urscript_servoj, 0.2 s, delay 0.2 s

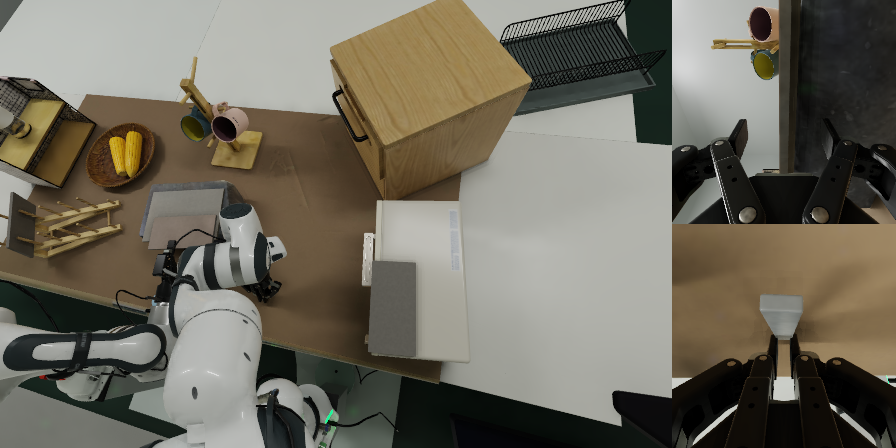R joints 87 -14 -67 -145 1 115 27, 290 -219 21, -45 3 -89, -5 -100 0, 14. L joints -67 10 -10 -142 95 92 -62, 380 24 127, 98 19 0, 0 -1 -100, 70. Camera 255 -583 921, 30 20 -93, 20 -97 -15
servoj([1.5228, -0.2392, -1.1632, -2.5309, 0.0147, 2.0017, 0.4730]) # right
rq_move(216) # right
servoj([-1.1695, 0.1679, -0.1778, -2.4769, 1.6538, 1.6015, -1.0754]) # left
rq_move(50) # left

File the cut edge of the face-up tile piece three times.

servoj([1.5334, -0.2214, -1.1695, -2.5257, 0.0227, 2.0094, 0.4678]) # right
rq_move(245) # right
servoj([-1.1695, 0.1663, -0.1778, -2.4805, 1.6538, 1.6015, -1.0754]) # left
rq_move(63) # left
